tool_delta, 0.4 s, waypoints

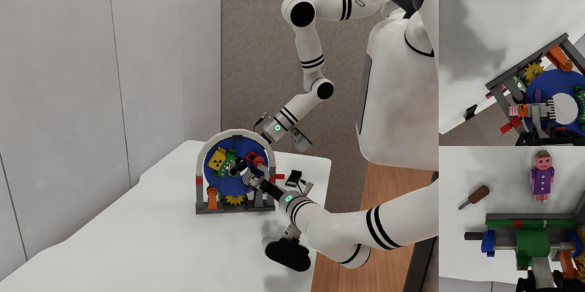R 41 426 904, -72 69 -7, 9 -1 -100, 33. L 122 394 739, -19 21 96, -86 -51 -6, 20. Camera 515, 0 37 93, 100 0 0

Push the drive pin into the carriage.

R500498499501500500507 L500500500500500500499
